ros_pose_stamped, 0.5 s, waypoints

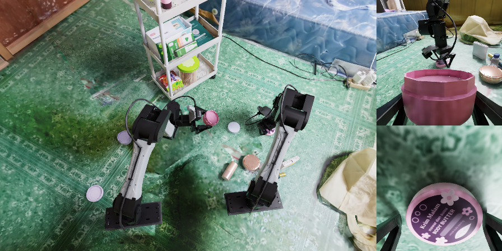R 377 -452 14, -1 2 -100, 41 -91 -2, 98. L 393 -119 162, -1 -99 -10, -99 2 -10, 73. Camera -114 14 1070, 47 -3 -88, -11 -99 -2
right_pose: {position: {x: 0.3770, y: -0.4518, z: 0.0144}, orientation: {x: -0.978, y: -0.211, z: 0.006, w: 0.009}}
right_gripper: {position: 0.0978}
left_pose: {position: {x: 0.3929, y: -0.1193, z: 0.1617}, orientation: {x: 0.494, y: -0.555, z: 0.494, w: 0.452}}
left_gripper: {position: 0.0730}

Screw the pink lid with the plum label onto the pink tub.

right_pose: {position: {x: 0.3807, y: -0.4516, z: 0.0154}, orientation: {x: -0.977, y: -0.212, z: 0.004, w: 0.008}}
right_gripper: {position: 0.0980}
left_pose: {position: {x: 0.3929, y: -0.1193, z: 0.1616}, orientation: {x: 0.496, y: -0.552, z: 0.498, w: 0.449}}
left_gripper: {position: 0.0324}
